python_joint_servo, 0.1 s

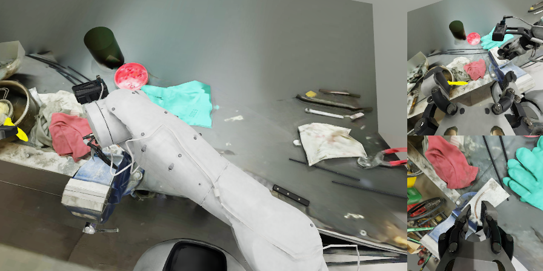R joints 14 -116 -3 -43 21 24 63, 408 288 107, 12 44 -89, 69 -68 -24, 22. L joints 113 -30 -162 -117 -7 -18 -80, 356 449 278, 77 -30 -56, -37 -93 -1, 120. Camera 236 4 719, 35 9 -93, 24 -97 0
right.servo_j([0.237, -2.023, -0.052, -0.746, 0.358, 0.416, 1.099])
right.gripper.move(0.022)
left.servo_j([1.966, -0.529, -2.830, -2.050, -0.130, -0.309, -1.390])
left.gripper.move(0.120)

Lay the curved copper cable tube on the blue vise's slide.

right.servo_j([0.258, -2.010, -0.038, -0.773, 0.363, 0.433, 1.110])
